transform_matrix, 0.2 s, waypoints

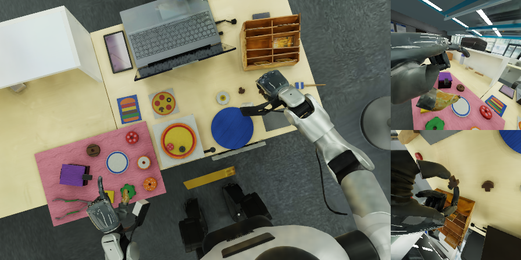R 467 -268 53, 1 0 -100, 97 24 1, 24, tips 28 111 125, 18 141 135, 2 107 74, -20 110 78, -39 109 74. L 324 338 190, 69 -27 -67, -70 -47 -53, 96, tips 56 -84 126, 70 -188 119, 28 -105 68, 7 -114 72, -12 -119 68. Camera 348 44 1263, 6 -2 -100, -34 -94 0
right matrix: -0.238 0.971 0.011 0.467 0.971 0.238 0.005 -0.268 0.002 0.011 -1.000 0.053; gripper: 0.024; thumb: 0.028 0.111 0.125; index: 0.018 0.141 0.135; middle: 0.002 0.107 0.074; ring: -0.020 0.110 0.078; little: -0.039 0.109 0.074
left matrix: 0.171 -0.703 0.690 0.324 -0.841 -0.470 -0.270 0.338 0.514 -0.534 -0.671 0.190; gripper: 0.096; thumb: 0.056 -0.084 0.126; index: 0.070 -0.188 0.119; middle: 0.028 -0.105 0.068; ring: 0.007 -0.114 0.072; little: -0.012 -0.119 0.068

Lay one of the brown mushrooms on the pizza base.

right matrix: -0.296 0.955 0.033 0.463 0.955 0.296 0.017 -0.229 0.007 0.036 -0.999 0.086; gripper: 0.007; thumb: 0.027 0.110 0.125
